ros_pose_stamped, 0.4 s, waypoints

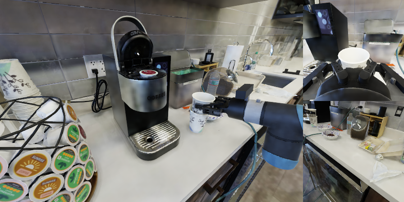R 596 185 149, 97 13 -21, 14 -99 0, 79. Camera 343 615 397, 73 -49 -47, -56 -83 0
pose: {position: {x: 0.5957, y: 0.1853, z: 0.1488}, orientation: {x: -0.776, y: -0.053, z: -0.627, w: 0.042}}
gripper: {position: 0.0790}

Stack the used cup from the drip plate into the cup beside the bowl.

pose: {position: {x: 0.5968, y: 0.1856, z: 0.1298}, orientation: {x: -0.777, y: -0.053, z: -0.627, w: 0.041}}
